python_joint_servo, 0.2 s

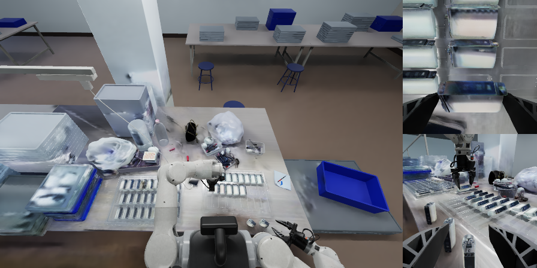R joints 17 37 -60 -80 74 -46 82, 147 -388 124, 60 78 -16, 79 -61 -3, 50. L joints 164 89 -134 -80 -76 42 -30, 412 -9 86, 0 1 -100, -100 3 0, 73. Camera -46 59 1202, 64 0 -76, 1 -100 0
right.servo_j([0.301, 0.650, -1.043, -1.395, 1.286, -0.805, 1.428])
right.gripper.move(0.050)
left.servo_j([2.868, 1.552, -2.336, -1.404, -1.325, 0.741, -0.528])
left.gripper.move(0.073)

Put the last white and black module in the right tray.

left.servo_j([2.896, 1.558, -2.327, -1.390, -1.318, 0.733, -0.513])
left.gripper.move(0.060)
